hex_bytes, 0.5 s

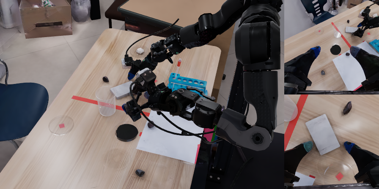R -45 900 1018, -56 82 -7, -11 0 99, 93. L -18 715 736, -62 55 57, 71 9 69, 87. Camera 912, 0 68 73, 100 -1 0

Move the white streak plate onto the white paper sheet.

8087F380081080A7FAA3F800800800800800800120
